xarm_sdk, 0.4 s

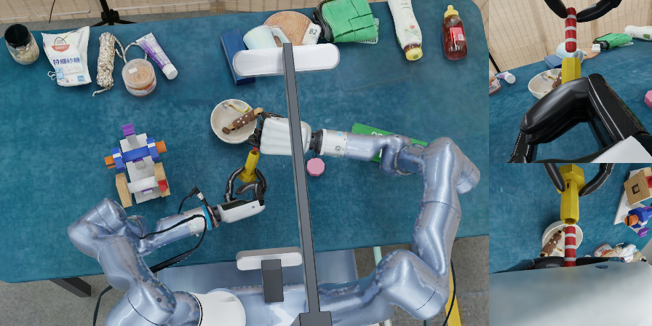R 413 -13 186, 40 44 -80, -16 90 41, 13, tips -5 99 110, -22 108 141, -25 79 89, -39 79 74, -58 82 68. L 358 17 106, 97 -21 -11, -23 -95 -19, 23, tips 3 97 119, 24 116 143, 24 77 86, 39 75 74, 56 75 66. Camera -133 70 1474, 35 -3 -94, -8 -100 0
right.set_servo_cartesian([413.4, -12.7, 185.6, 152.9, 25.5, 177.8])
right.set_gripper_position(108)
right.move_thumb(-4.9, 98.7, 110.3)
right.move_index(-21.9, 107.9, 140.6)
right.move_middle(-24.8, 79.2, 88.9)
right.move_ring(-39.1, 79.3, 73.8)
right.move_little(-57.5, 82.3, 68.0)
left.set_servo_cartesian([358.4, 16.9, 106.1, -120.4, -76.9, -72.4])
left.set_gripper_position(198)
left.move_thumb(2.7, 96.7, 119.3)
left.move_index(23.9, 116.5, 143.3)
left.move_middle(24.2, 77.2, 86.3)
left.move_ring(39.4, 74.6, 74.2)
left.move_little(56.2, 75.5, 65.9)

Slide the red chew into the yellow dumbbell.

right.set_servo_cartesian([411.5, -11.3, 182.9, 152.6, 25.8, 177.6])
right.set_gripper_position(0)
right.move_thumb(-4.9, 98.6, 110.4)
right.move_middle(-24.7, 79.2, 88.7)
left.set_servo_cartesian([358.4, 16.8, 106.2, -120.4, -76.9, -72.4])
left.set_gripper_position(0)
left.move_thumb(2.8, 96.4, 119.7)
left.move_index(23.9, 115.7, 143.0)
left.move_middle(24.1, 77.2, 86.2)
